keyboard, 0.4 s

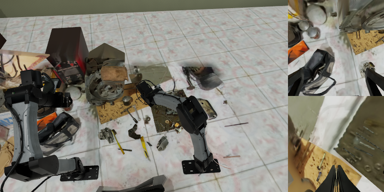R 13 874 585, -3 82 57, 66 45 -60, 6. L -419 630 406, -1 89 46, 100 0 2, 98. Camera 929, -2 82 57, 100 2 0

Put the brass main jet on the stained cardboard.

R> a7 f6 w7 i4 e13 j7 x6
